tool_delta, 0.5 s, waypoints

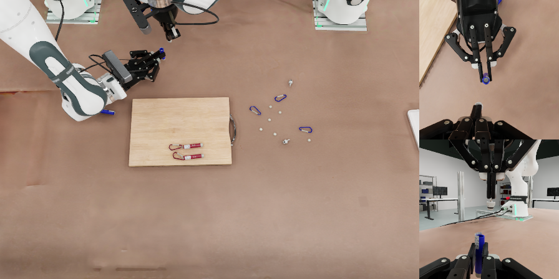R -161 944 618, 78 -1 62, 62 1 -78, 13. L -122 861 629, 0 100 2, -49 -2 87, 2. Camera 1030, 0 95 32, 100 0 0

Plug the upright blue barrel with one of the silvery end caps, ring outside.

R500500500500501499487 L527510512502501512498
